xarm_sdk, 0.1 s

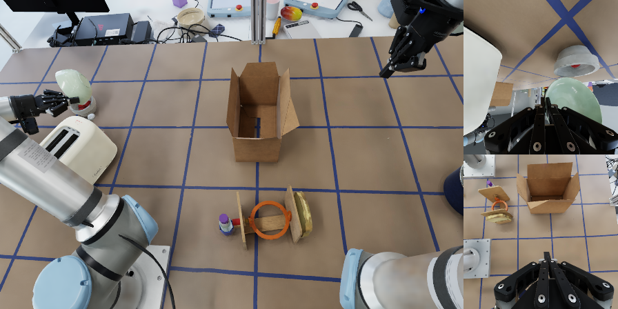R 486 -301 312, 1 26 -97, 100 -3 0, 0. L 585 639 122, 54 -75 -39, 80 60 -5, 6. Camera 1 -2 775, 49 10 -87, 6 -100 -8
right.set_servo_cartesian([486.2, -301.1, 311.7, -179.9, -14.9, 88.5])
right.set_gripper_position(3)
left.set_servo_cartesian([585.1, 639.4, 121.6, -172.8, 66.9, 133.7])
left.set_gripper_position(62)

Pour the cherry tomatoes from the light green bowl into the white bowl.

right.set_servo_cartesian([486.1, -301.2, 311.5, -179.9, -14.9, 88.6])
right.set_gripper_position(0)
left.set_servo_cartesian([583.8, 643.0, 121.0, -169.7, 69.9, 136.5])
left.set_gripper_position(3)
